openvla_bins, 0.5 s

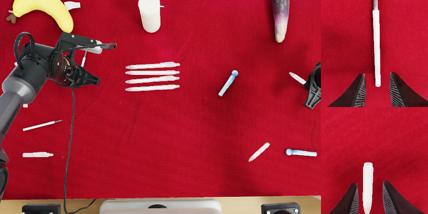R 398 -64 818, 0 6 100, -53 85 -5, 24. L -228 -77 820, 0 7 100, 97 25 -2, 23. Camera 853, -1 -5 -100

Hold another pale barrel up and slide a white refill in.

128 129 141 128 128 132 62 128 130 142 128 128 128 62
